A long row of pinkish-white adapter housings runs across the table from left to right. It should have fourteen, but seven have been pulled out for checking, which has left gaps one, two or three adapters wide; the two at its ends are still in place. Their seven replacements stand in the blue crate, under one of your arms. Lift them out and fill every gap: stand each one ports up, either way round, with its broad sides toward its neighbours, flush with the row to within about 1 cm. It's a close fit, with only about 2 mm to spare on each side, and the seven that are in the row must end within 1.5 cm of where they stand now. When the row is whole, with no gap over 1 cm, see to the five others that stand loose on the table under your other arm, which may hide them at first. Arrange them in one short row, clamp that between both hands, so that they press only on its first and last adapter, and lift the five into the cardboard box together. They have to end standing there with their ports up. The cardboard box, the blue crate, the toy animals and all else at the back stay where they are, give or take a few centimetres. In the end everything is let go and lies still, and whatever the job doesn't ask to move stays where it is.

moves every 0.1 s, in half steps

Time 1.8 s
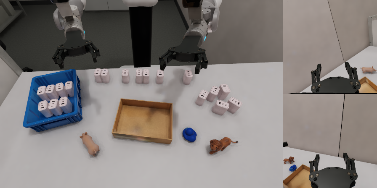C553 R460559319534495406406494467072e415567459 L519558310456492410412522541072e582567445

R484512506508492512500 L522512510510502492500
R470524511518482522500 L544526521522506484500
R444532517525474535500 L571536536535510475500
R432538523529466543500 L585544544541512469500
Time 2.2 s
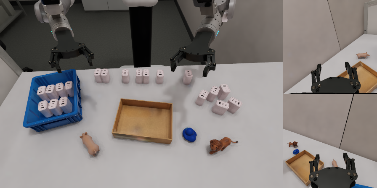C553 R454566323548516414415484450072e404561458 L529565316452516414417524551072e592562447

R422540522531464549500 L597546546543512465500
R418546520535464551500 L599548548545512465500
R418546520535464551500 L603544546545512465500
R416546520533464551500 L601544546545512465500
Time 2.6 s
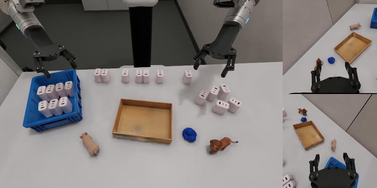C553 R439577329557554438441475423072e386544448 L549577327453555431429523567072e608548446

R418546520533464551500 L603548544547510463500
R418544518535464551500 L605550544547510463500
R420540518535464549500 L603548542547512465500
R420538516533464549500 L605548542547512465500
